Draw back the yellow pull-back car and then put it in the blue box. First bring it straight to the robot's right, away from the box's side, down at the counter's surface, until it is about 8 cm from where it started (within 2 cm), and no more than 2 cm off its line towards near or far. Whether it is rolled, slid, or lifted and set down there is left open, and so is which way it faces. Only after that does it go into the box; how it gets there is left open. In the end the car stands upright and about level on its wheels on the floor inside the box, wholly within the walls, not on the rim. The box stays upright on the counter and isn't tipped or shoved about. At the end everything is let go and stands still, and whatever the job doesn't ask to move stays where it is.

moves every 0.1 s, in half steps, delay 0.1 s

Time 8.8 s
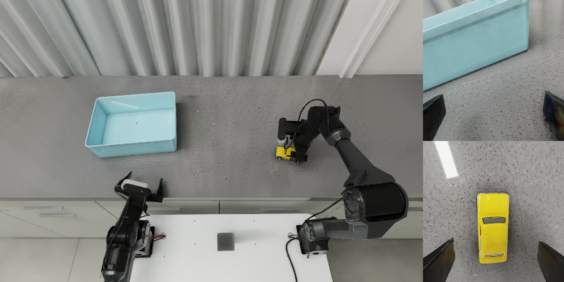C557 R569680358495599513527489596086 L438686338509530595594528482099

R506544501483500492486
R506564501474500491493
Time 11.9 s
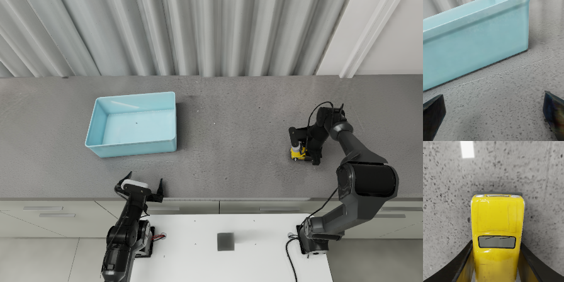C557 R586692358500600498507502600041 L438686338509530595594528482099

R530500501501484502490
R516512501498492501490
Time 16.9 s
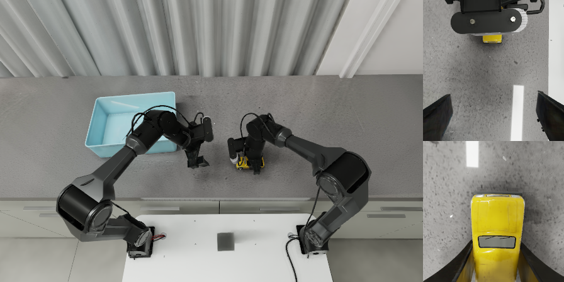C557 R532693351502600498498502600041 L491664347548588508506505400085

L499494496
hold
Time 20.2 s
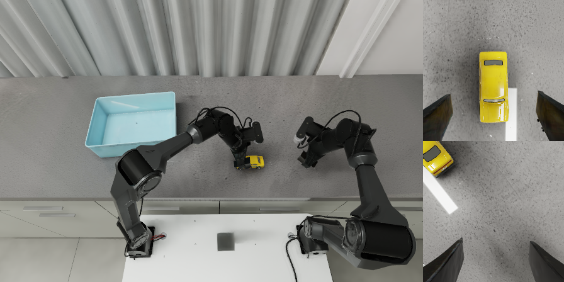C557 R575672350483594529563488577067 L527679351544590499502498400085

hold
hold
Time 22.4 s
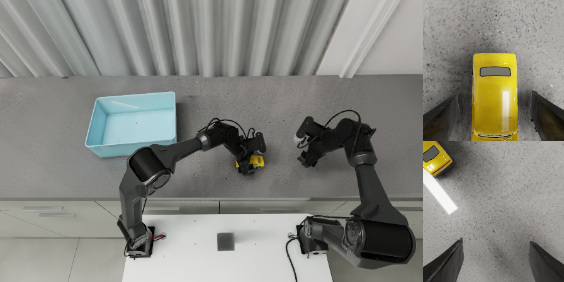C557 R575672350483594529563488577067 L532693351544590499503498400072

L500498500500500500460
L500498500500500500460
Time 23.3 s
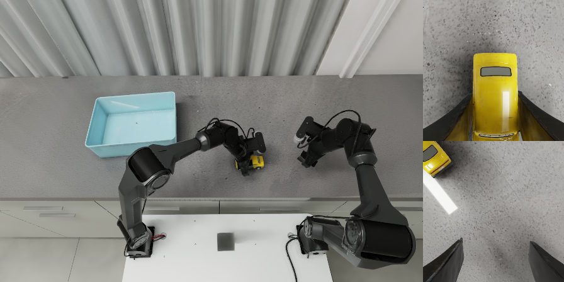C557 R575672350483594529563488577067 L531692351544590500503498400041

L468428517
L468434517501500502490
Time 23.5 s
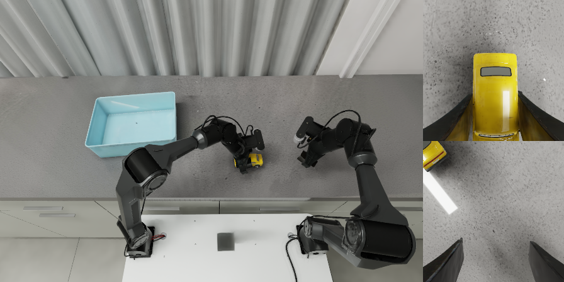C557 R575672350483594529563488577067 L529688352544590499503497400041

L479454512
L488470508
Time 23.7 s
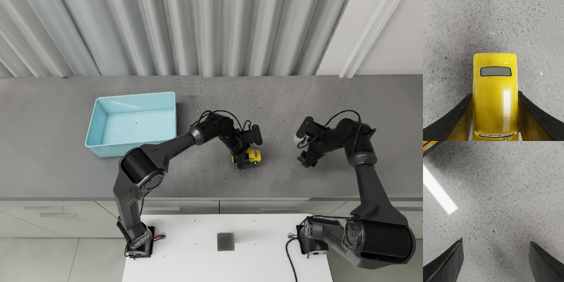C557 R575672350483594529563488577067 L527684353544590499502497400041

L495480506
L496482505
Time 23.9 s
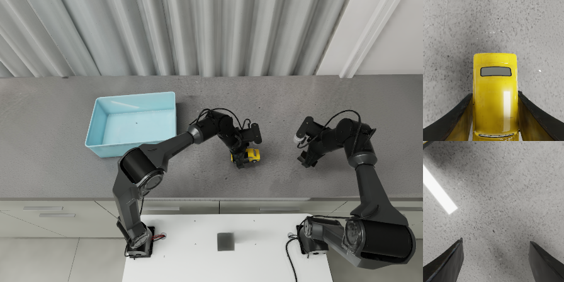C557 R575672350483594529563488577067 L526683353543590498502497400041

L496484505
L497484507
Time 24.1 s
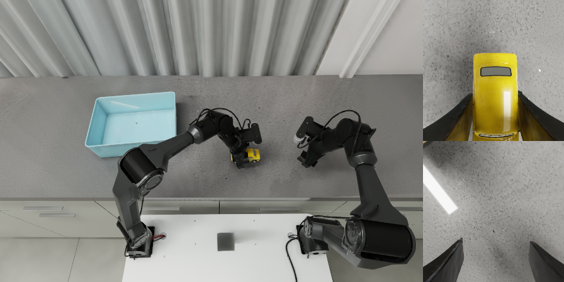C557 R575672350483594529563488577067 L526683353543590498502497400041

L497486507
L498490504
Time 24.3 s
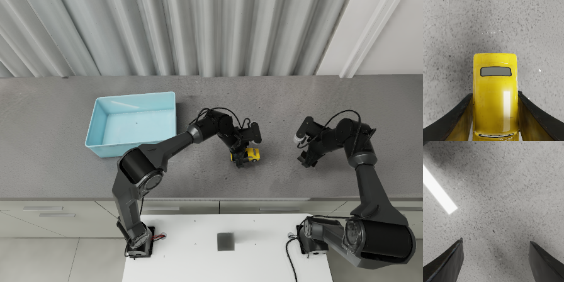C557 R575672350483594529563488577067 L526682353543590499502498400041

L498494501
hold
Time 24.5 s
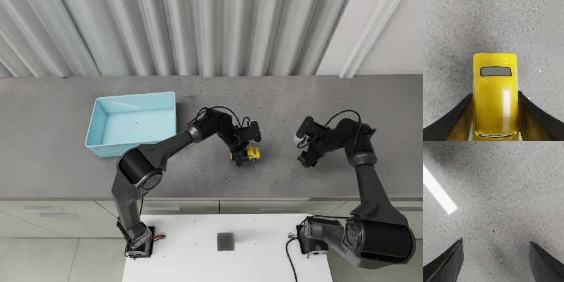C557 R575672350483594529563488577067 L526681354544590499503498400041

hold
hold
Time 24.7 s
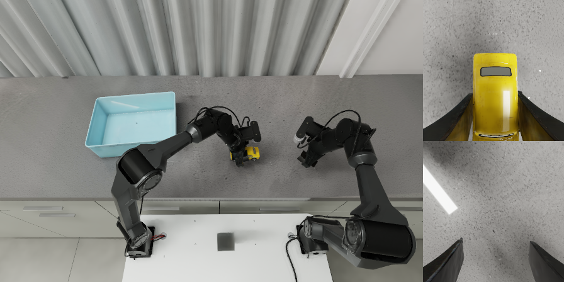C557 R575672350483594529563488577067 L526681354544590500503498400041

hold
L475486510500490500490
L451472521500480500490
L409450538500462500490
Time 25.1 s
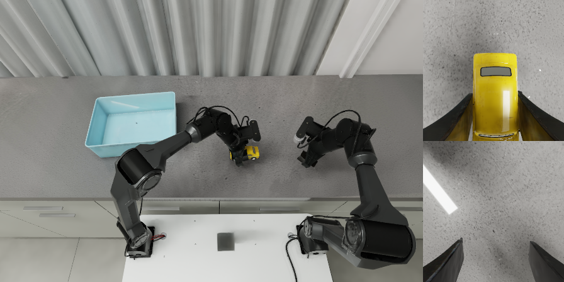C557 R575672350483594529563488577067 L525679354544590501505499400041

L379440546498450501490
L357438554497438502490
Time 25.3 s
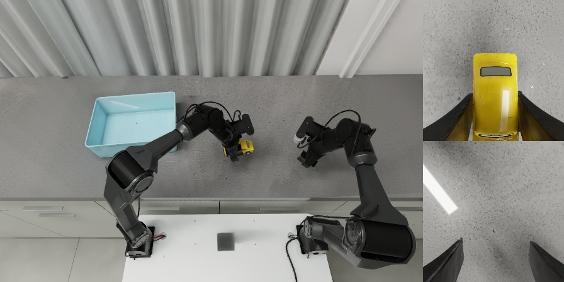C557 R575672350483594529563488577067 L517674358545589506516499401041

L351442558497430502490
L349456559497426502490
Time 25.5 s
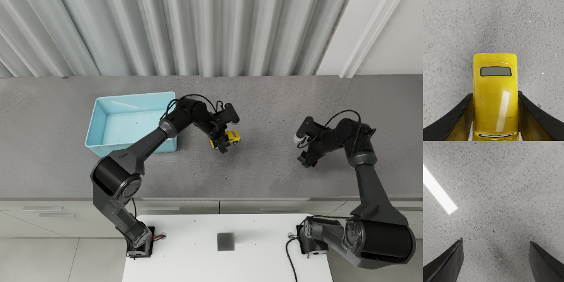C557 R575672350483594529563488577067 L505667363543589515533499406041

L348468561497422502490
L344484563495422503490
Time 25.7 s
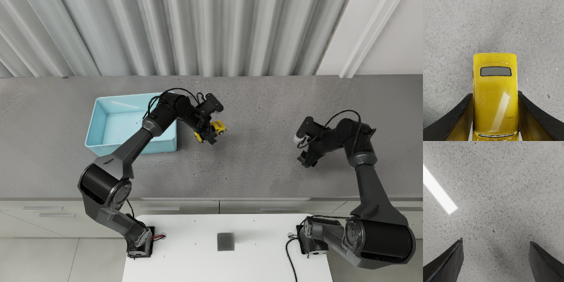C557 R575672350483594529563488577067 L493661368539589524553500415041

L344494566495422503490
L340504568495422503490
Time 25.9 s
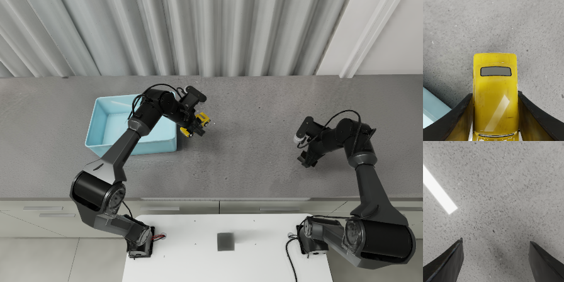C557 R575672350483594529563488577067 L480658372533589532570499429041

L339512569497422502490
L335516571497424502490
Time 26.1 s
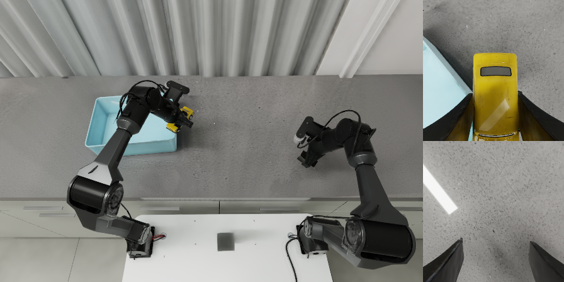C557 R575672350483594529563488577067 L467657377525589537584499446041

L332518573497426502490
L336518576498434504490
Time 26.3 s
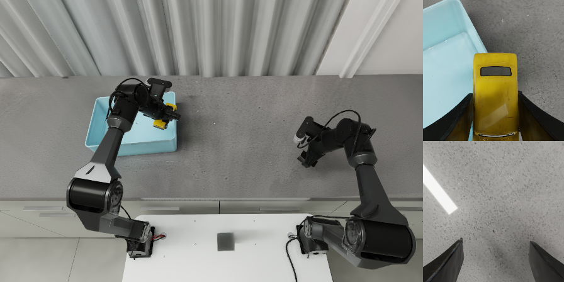C557 R575672350483594529563488577067 L454656382517589541594498466041

L342520577498440504490
L367536567498458504490
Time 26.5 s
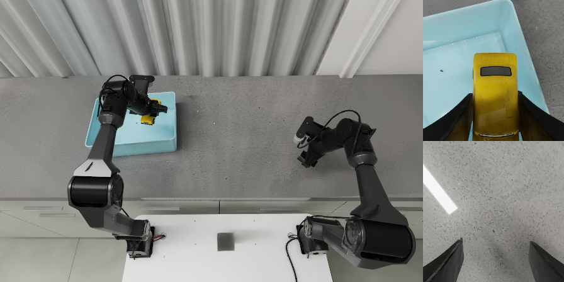C557 R575672350483594529563488577067 L441656387509589544599498484041

L390550556498474504490
L424578545501488504490
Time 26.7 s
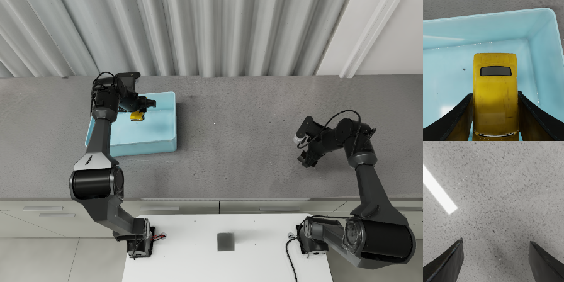C557 R575672350483594529563488577067 L430658391503590544600498497041

L448598541506496505490
L473630531512502507490
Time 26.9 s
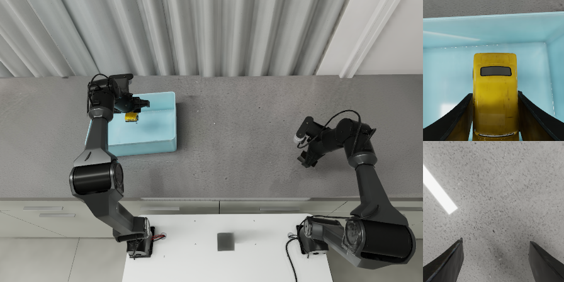C557 R575672350483594529563488577067 L424663393501590544600498501041

L484650526516502506490
L491636518506502505490
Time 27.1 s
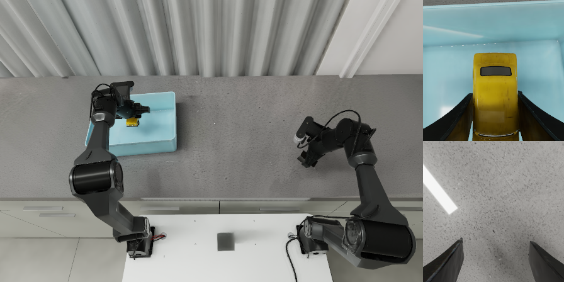C557 R575672350483594529563488577067 L423673394501589546600498501041

L492610513497502502490
L492578510492502503490
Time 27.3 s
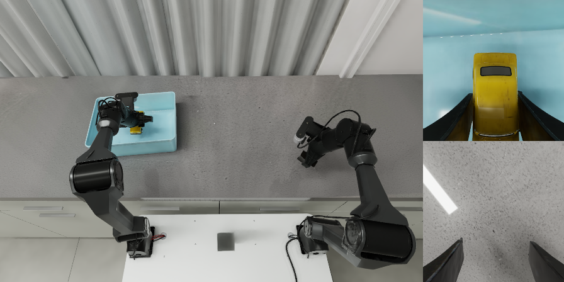C557 R575672350483594529563488577067 L423683394501588547600499501041

L495558506492502503490
L493540505495502503490
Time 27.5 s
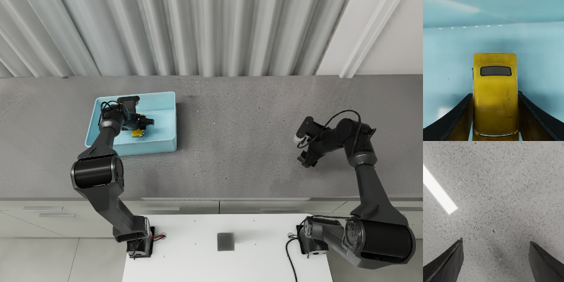C557 R575672350483594529563488577067 L423688394501589545600498501041

L495530506
L495524506
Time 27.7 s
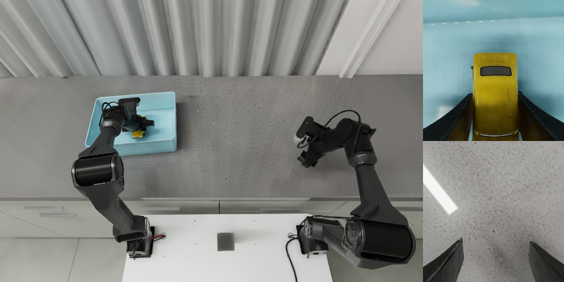C557 R575672350483594529563488577067 L423689394501590544600498501041

L495522506
L495522506
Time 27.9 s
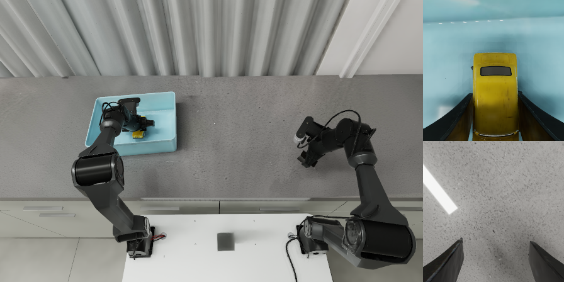C557 R575672350483594529563488577067 L422689394501590544600498501041

L495520506
L495518503
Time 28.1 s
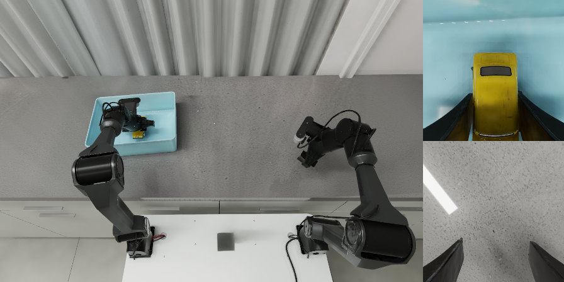C557 R575672350483594529563488577067 L422690395501590544600498501041

L498510501
L498504501
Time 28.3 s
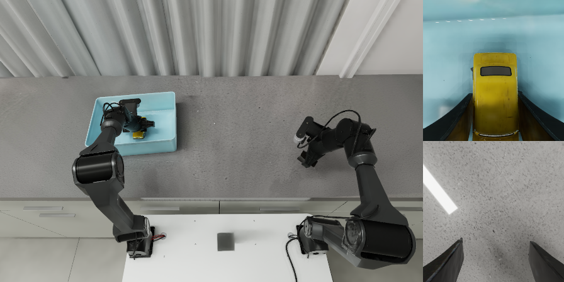C557 R575672350483594529563488577067 L422691395501590544600499501041

L499506498
L499506498
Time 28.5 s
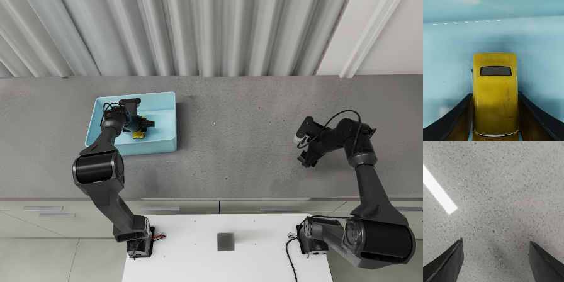C557 R575672350483594529563488577067 L422691395501590545600499501041

L499504498
L499504498
L499504498
L501504497
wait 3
L501502497499500498527
L499500498499500498527
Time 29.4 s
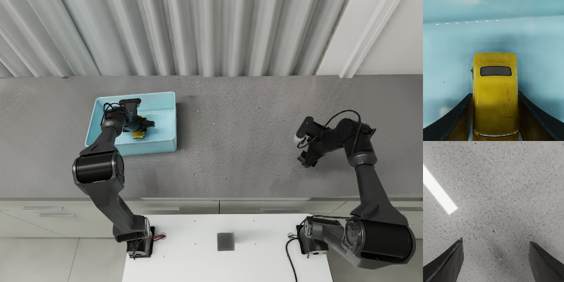C557 R575672350483594529563488577067 L422692395501590544600499501042

L499468496508500502523
L499430496518498502500
